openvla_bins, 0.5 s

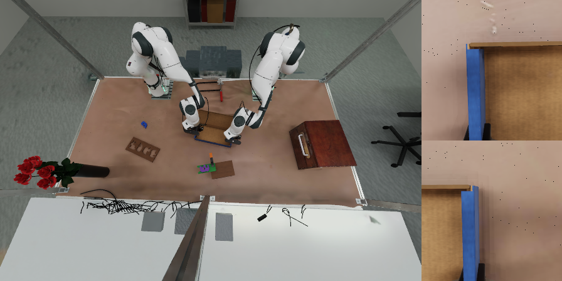R -124 -86 1120, 1 32 95, -97 -23 9, 10. L 188 -19 1090, 2 31 95, -97 -21 9, 10. Camera 1063, -1 -31 -95

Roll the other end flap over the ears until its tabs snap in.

119 125 123 128 125 119 0 122 111 128 127 124 119 0
